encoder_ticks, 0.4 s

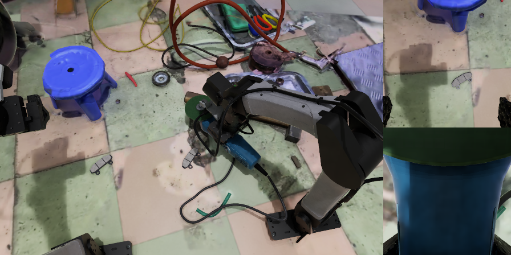R joints 30 101 67 -51 -1 0, 284 -126 62, 7 5 -100, 49 -87 -1, 59. L joints 13 76 98 -83 7 9, 276 337 319, 48 0 -88, 3 -100 2, 94. Camera -39 31 772, 46 -8 -88, -17 -98 -1
2384,3200,2815,1464,2041,2046,59,2198,2918,3159,1104,2128,2156,94

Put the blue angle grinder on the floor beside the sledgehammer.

2447,3029,2723,1473,2120,2366,30,2198,2918,3159,1104,2128,2156,94
